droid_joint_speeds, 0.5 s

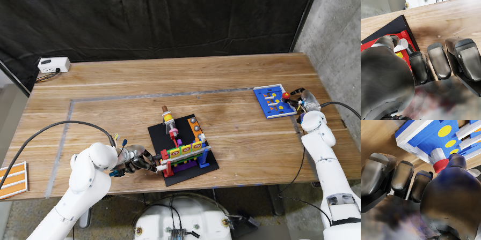R joints -47 -34 3 -72 -18 -19 -3, 665 -531 42, 62 33 -71, -46 89 0, 49, tips -22 -137 241, -21 -196 242, 3 -143 142, 23 -147 143, 40 -148 124. L joints 63 43 20 -139 26 58 -58, 357 93 75, -43 -59 -68, 71 25 -66, 15, tips -40 154 229, -41 178 229, -19 151 138, 1 153 133, 18 163 120. Camera 34 36 875, 55 -5 -83, -10 -100 0

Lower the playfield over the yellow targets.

[0.07, 0.02, -0.04, 0.09, -0.02, 0.03, -0.02, 0.60, 0.004, -0.009, -0.001, 0.002, 0.008, -0.001, 0.000, 0.000, 0.000, 0.000, 0.000, 0.000, 0.000, 0.000, 0.000, -0.01, 0.00, 0.00, 0.01, 0.00, -0.01, 0.00, 1.00, 0.000, 0.000, 0.000, 0.000, 0.000, 0.000, 0.000, 0.000, 0.000, 0.000, 0.000, 0.000, 0.000, 0.000, 0.000]
